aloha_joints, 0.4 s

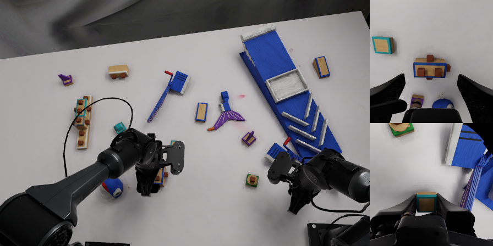R joints 26 74 -22 -4 42 -22, 139 -236 40, 1 -2 -100, 78 -62 2, 31. L joints -29 97 -49 1 50 60, 221 147 62, -1 2 -100, -99 12 1, 90. Camera -4 -1 843, 42 6 -91, -8 -99 -10
[-0.506, 1.693, -0.863, 0.014, 0.878, 1.053, 0.90, 0.459, 1.291, -0.392, -0.074, 0.725, -0.381, 0.31]

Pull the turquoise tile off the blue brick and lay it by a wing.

[-0.506, 1.693, -0.863, 0.014, 0.878, 1.053, 0.91, 0.444, 1.312, -0.369, -0.063, 0.683, -0.406, 0.00]
